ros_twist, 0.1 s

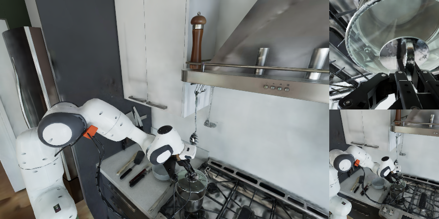R 593 -202 249, 43 -18 -88, 38 92 -1, 14. Camera 23 -592 889, 64 68 -36, 73 -68 0

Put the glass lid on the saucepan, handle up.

twist: {linear: {x: -0.012, y: -0.001, z: -0.022}, angular: {x: 0.00, y: 0.00, z: -0.05}}
gripper: {position: 0.000}
